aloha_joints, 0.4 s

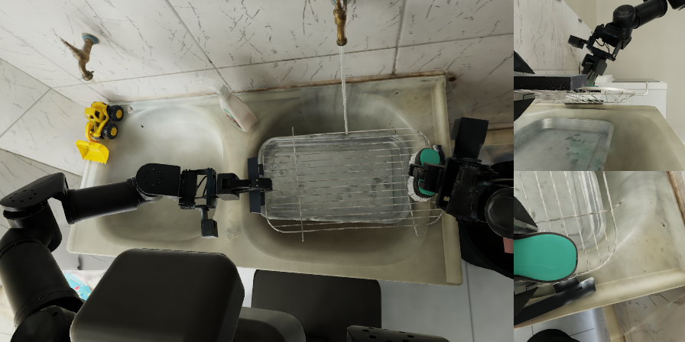R joints -7 -89 35 -119 -121 24 -33, 377 -351 67, 44 14 -89, -13 -97 -22, 49. L joints 111 123 67 -107 -42 -18 30, 329 23 124, 9 -99 -11, 0 11 -99, 15. Camera 145 -196 867, 27 30 -91, 8 -95 -29
[1.936, 2.142, 1.176, -1.873, -0.731, -0.321, 0.519, 0.14, -0.127, -1.552, 0.605, -2.079, -2.105, 0.420, -0.569, 0.46]

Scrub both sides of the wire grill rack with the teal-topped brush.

[1.936, 2.142, 1.176, -1.873, -0.731, -0.321, 0.519, 0.00, -0.140, -1.501, 0.598, -2.044, -2.087, 0.465, -0.578, 0.01]
